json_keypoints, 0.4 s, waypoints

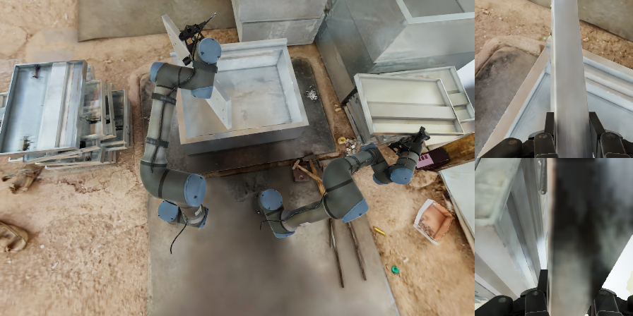R 241 -1036 458, 75 -65 -5, 2 -6 100, 30. L 632 60 611, 65 25 -72, 48 -87 13, 30. Camera -109 -14 1374, 30 -9 -95, -11 -99 5
{"right": {"points": [150.3, -957.7, 464.1, 240.2, -1034.8, 432.8, 241.2, -1037.7, 482.4]}, "left": {"points": [554.1, 30.3, 697.9, 643.6, 38.2, 614.6, 620.0, 81.5, 608.1]}}

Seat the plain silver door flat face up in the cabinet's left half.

{"right": {"points": [133.5, -933.1, 633.8, 203.6, -1014.7, 579.6, 212.3, -1016.6, 597.5]}, "left": {"points": [568.0, 46.0, 679.4, 651.2, 52.2, 592.6, 648.5, 72.0, 593.7]}}
